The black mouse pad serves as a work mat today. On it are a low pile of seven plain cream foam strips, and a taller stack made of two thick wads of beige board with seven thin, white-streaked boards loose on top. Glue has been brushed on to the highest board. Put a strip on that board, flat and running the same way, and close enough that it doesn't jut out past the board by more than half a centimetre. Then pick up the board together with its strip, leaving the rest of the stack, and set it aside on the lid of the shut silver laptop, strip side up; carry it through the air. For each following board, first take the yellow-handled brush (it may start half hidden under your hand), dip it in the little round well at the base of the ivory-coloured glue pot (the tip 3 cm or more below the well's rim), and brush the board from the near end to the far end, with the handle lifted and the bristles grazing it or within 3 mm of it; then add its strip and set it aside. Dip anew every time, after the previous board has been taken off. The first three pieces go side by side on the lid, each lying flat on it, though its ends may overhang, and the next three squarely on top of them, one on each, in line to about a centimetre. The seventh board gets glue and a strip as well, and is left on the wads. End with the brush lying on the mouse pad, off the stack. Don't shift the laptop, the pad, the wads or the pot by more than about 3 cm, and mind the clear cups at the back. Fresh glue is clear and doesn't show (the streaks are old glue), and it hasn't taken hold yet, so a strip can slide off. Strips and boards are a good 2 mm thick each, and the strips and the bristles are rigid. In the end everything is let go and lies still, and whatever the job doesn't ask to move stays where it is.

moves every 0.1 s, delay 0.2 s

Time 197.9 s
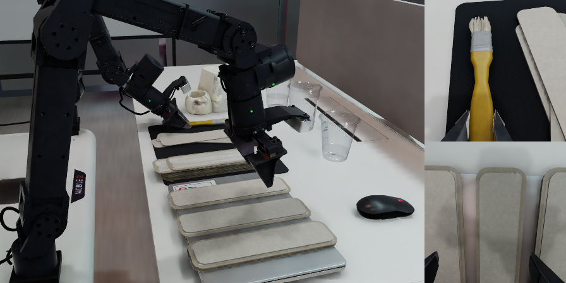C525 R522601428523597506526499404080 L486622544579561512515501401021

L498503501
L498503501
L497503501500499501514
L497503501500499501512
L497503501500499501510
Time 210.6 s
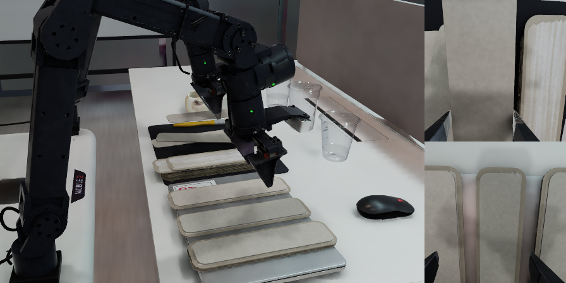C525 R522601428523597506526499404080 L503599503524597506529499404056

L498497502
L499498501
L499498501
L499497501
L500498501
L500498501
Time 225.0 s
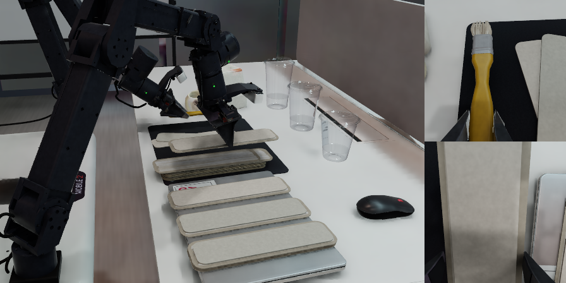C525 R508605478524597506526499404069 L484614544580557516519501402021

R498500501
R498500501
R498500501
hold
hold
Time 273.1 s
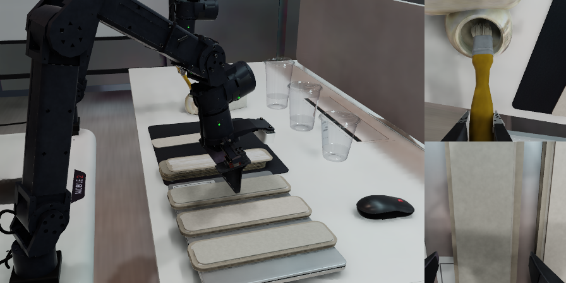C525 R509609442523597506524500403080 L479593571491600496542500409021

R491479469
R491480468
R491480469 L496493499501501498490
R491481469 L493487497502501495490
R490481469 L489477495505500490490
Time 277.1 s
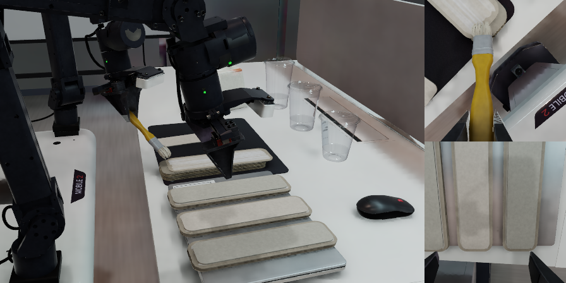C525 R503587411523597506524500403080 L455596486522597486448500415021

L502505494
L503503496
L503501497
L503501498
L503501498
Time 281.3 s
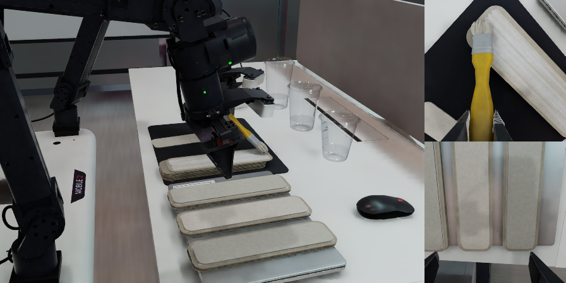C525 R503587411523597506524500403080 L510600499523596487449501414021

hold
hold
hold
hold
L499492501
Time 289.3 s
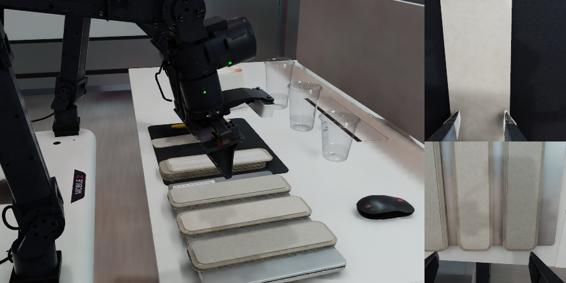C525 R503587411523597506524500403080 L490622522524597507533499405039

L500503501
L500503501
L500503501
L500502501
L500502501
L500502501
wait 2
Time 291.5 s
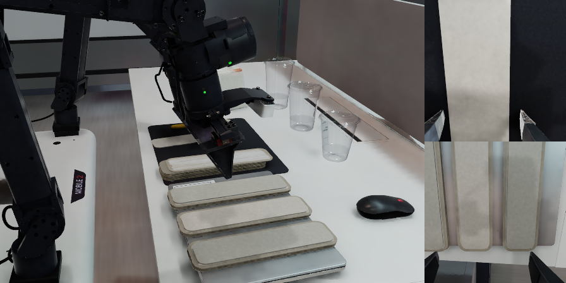C525 R503587411523597506524500403080 L490622522525597508532500405072

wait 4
L500500500
L500502500
L500503500
L501504500
L501503500
L501502500
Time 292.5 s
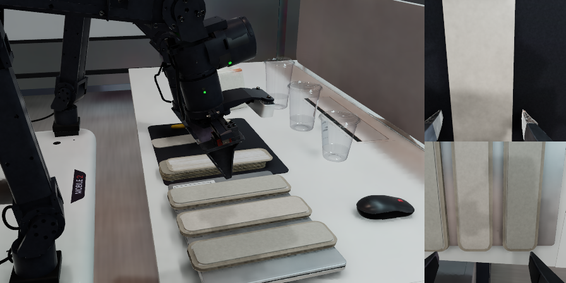C525 R503587411523597506524500403080 L490622523524597509533501406072

L501502500
L501502500
L501502500
hold
L500501500500500500480
L500500500500500500480
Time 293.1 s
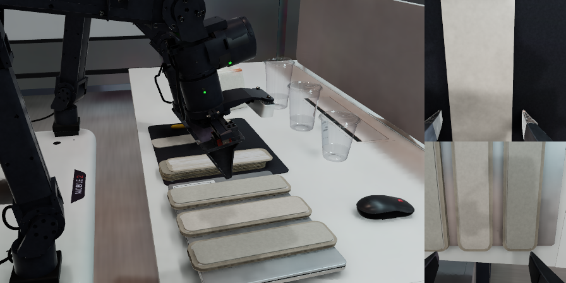C525 R503587411523597506524500403080 L490623523525597509533500406072

L500501500500500500488
hold
hold
hold
L500500500500500500506
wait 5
L500495500
L500490500
L501480498
L502470496
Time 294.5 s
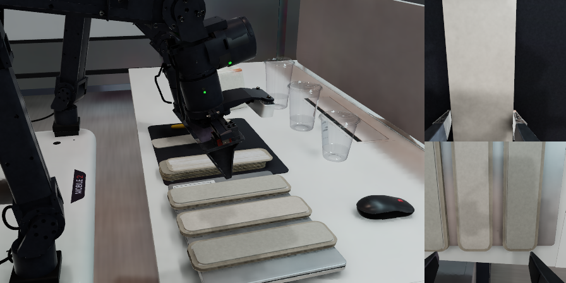C525 R503587411523597506524500403080 L490622523524597509533501406056

L505466489499501500500
L507467484
L510472478500502501500
L511478475500503502500
L510482477501503502500
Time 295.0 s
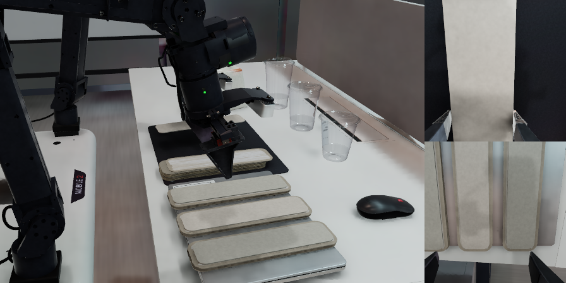C525 R503587411523597506524500403080 L496608517526596508531499405056

L508485481
L506487485501501501500
L502492493
L501493494
L502493494
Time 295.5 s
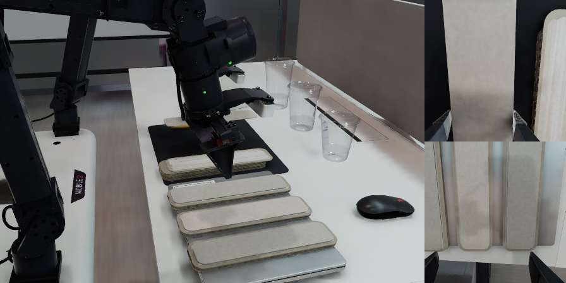C525 R503587411523597506524500403080 L501603508525596507527500404056

L503492492500501500500
L503492494
L501494496
L500495496
L501494495
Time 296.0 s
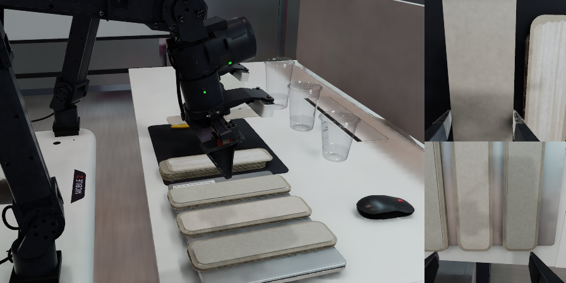C525 R503587411523597506524500403080 L503601505525596507526500404056

L502493494500501500500
L501494496
L499496498
L499497500
L499497500
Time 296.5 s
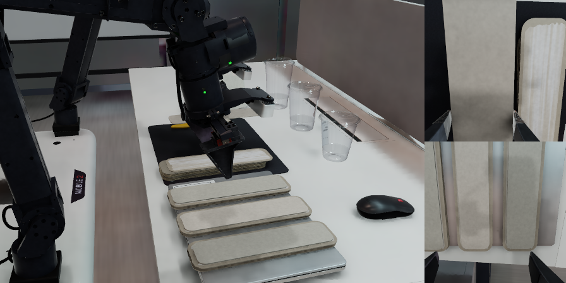C525 R503587411523597506524500403080 L504600503525597506526500403056

L499496500
L499496500
L499498500
hold
hold
hold
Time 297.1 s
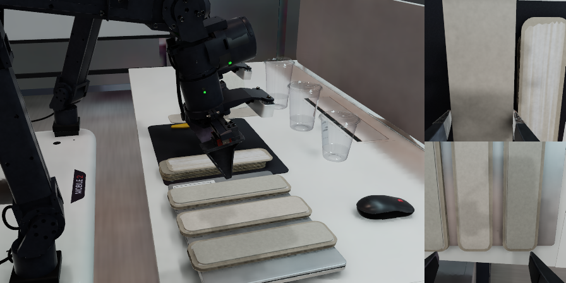C525 R503587411523597506524500403080 L504599503525597507525500403056

hold
L500502493
L500505486
L501512476
L502517471
L503518468
L503518468
L503520473
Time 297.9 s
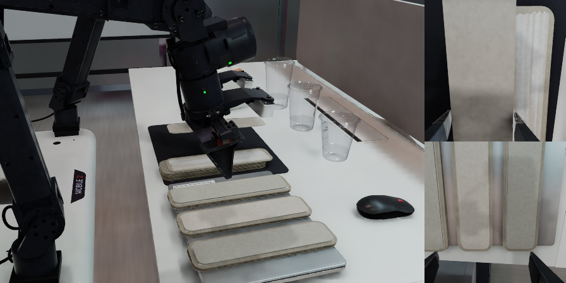C525 R503587411523597506524500403080 L504604492525597507524501403056

L503522477
L503521484
L503520489
L503517495
L501517499
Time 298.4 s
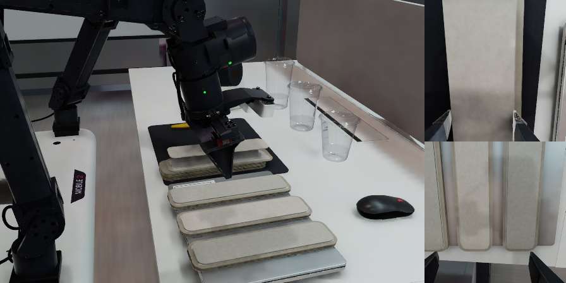C525 R503587411523597506524500403080 L505613482525597507525500403056

L501511500
L501505500
L501503500
L500503500
L500503500500500500514
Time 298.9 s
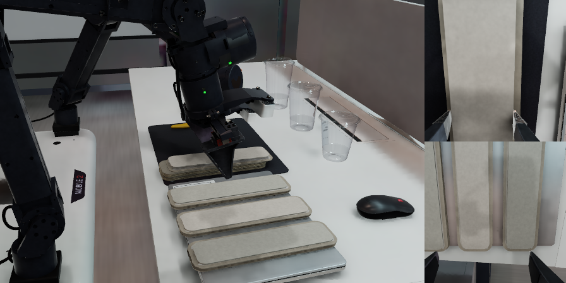C525 R503587411523597506524500403080 L505617482525597507525500403056

L500503500500500500512
L500502500500500500507
hold
hold
hold
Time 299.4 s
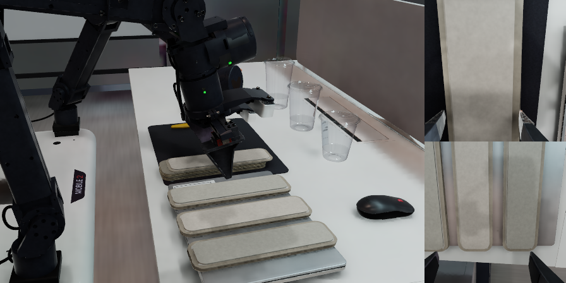C525 R503587411523597506524500403080 L505617482525596507525500403067

L500492500
L500484500
L500471502
L499462504
L500458509500500500513
L500459514500500501513
L498462517501500501507
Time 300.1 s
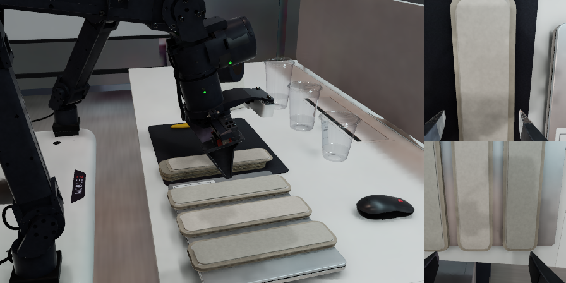C525 R503587411523597506524500403080 L506605482526596506525500403072

L498462518
L498475512
L497489505
L497497501
L499497500
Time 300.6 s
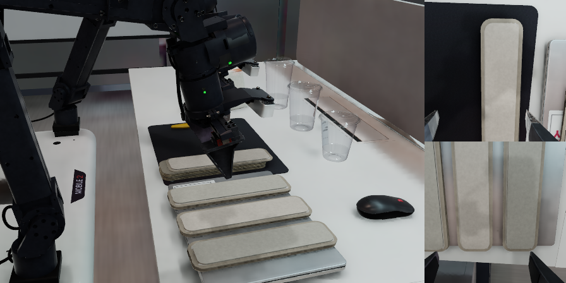C525 R503587411523597506524500403080 L506593488525596508526501404079

L499497500
L499497500
L499498500
L500498500
hold
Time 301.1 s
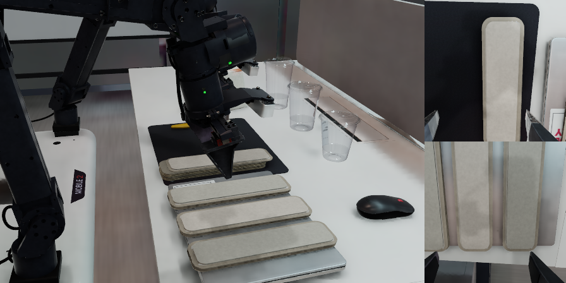C525 R503587411523597506524500403080 L506593488525597508526501403079

hold
hold
hold
hold
hold
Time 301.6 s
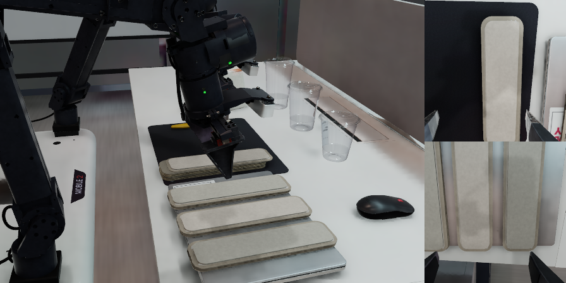C525 R503587411523597506524500403080 L506593488525597507525501403079

hold
hold
hold
hold
hold
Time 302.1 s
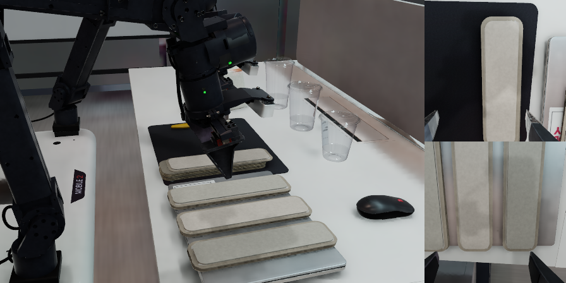C525 R503587411523597506524500403080 L506592488525597507525501403079

hold
hold
hold
hold
hold
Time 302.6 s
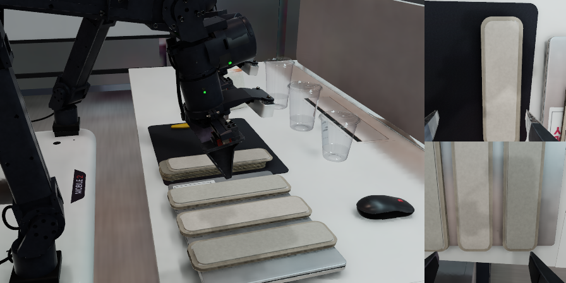C525 R503587411523597506524500403080 L506592488525597507525501403079

done
